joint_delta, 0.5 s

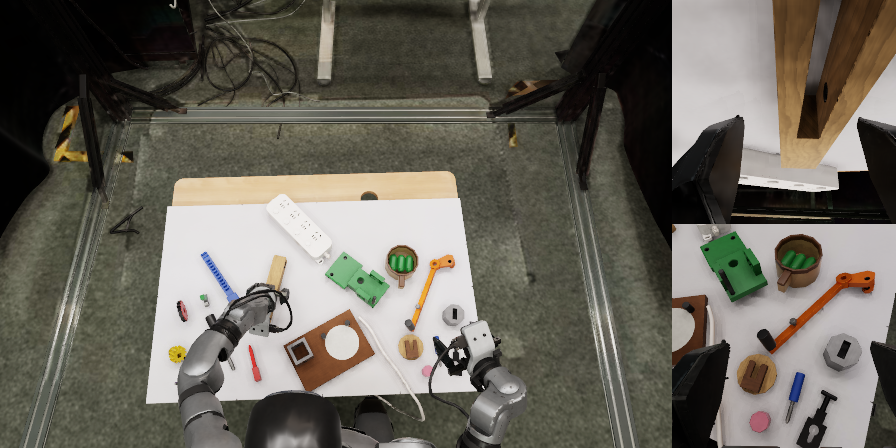R joints 7 -27 -41 -29 0 55 68, 225 -284 210, 72 31 -63, 36 -93 -5, 80. L joints -60 33 -72 44 95 -29 -12, 371 114 49, 48 -13 -87, 23 97 -2, 63. Camera 65 -42 1196, 38 0 -92, -3 -100 -1

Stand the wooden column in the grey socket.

L485437462626520530564499
